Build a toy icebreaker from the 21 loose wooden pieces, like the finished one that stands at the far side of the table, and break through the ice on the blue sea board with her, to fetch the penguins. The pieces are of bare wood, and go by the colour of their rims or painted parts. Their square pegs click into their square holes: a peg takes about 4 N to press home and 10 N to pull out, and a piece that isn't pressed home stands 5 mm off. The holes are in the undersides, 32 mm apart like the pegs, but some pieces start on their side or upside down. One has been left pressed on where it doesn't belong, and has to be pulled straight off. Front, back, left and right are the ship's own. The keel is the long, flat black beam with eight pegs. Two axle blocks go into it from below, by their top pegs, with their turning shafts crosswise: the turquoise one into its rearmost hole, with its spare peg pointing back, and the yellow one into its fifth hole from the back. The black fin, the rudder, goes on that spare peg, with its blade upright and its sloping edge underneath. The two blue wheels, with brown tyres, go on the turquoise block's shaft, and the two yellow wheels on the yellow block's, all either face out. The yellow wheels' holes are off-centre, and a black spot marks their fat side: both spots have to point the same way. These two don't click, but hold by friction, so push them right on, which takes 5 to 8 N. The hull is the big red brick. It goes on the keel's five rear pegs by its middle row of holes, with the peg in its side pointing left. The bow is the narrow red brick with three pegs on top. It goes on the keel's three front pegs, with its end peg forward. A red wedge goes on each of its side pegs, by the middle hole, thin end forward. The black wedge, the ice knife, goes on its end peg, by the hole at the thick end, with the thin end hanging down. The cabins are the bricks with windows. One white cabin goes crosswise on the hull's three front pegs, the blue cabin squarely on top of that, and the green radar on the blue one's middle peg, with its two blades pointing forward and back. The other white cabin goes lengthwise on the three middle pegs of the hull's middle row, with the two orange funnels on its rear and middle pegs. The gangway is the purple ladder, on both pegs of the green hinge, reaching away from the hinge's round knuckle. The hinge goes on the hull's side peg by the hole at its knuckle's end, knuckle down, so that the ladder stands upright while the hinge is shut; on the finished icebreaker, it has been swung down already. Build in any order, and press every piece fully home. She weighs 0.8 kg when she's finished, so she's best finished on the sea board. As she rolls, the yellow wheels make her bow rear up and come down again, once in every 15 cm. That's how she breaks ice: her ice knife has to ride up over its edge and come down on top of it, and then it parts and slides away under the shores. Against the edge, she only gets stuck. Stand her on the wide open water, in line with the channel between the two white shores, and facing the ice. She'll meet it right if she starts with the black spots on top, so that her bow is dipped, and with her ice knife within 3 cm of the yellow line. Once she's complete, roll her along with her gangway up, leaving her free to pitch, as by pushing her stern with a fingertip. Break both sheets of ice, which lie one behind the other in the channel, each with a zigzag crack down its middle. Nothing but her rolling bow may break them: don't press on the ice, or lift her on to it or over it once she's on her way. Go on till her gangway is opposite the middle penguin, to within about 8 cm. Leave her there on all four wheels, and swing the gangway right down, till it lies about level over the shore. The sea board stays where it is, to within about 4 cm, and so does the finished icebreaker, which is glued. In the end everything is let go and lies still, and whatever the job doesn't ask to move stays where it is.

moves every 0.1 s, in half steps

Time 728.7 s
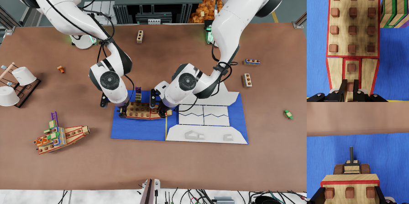C570 R455708314496600500506501600077e393594404 L502708311470595497504504600013e591599399

R494504499 L494508501506502501490
R494502499 L492508501506500503514
R492502499 L492508501506500503508
R492502499 L492508501506500503508
R494502499 L490508497
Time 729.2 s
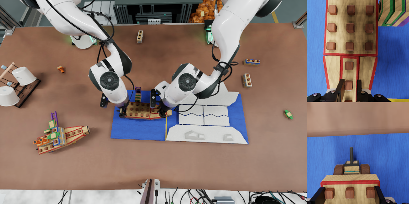C570 R455708314496600500506500600077e393594404 L502708312471596498504503600022e591599399

L489506494
L489506494
L489506494
L491504493
L493504493
